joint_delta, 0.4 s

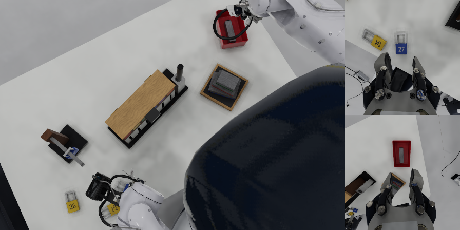R joints -27 -54 59 -82 -53 42 84, 529 -348 207, 32 -13 -94, -40 -92 -1, 42. L joints 82 -94 -80 -111 100 38 -81, 288 201 60, 21 13 -97, 52 -85 0, 52. Camera 260 71 1023, 16 -10 -98, -54 -84 0

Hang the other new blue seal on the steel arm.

R500500500500500500500499 L495500490546466497551499
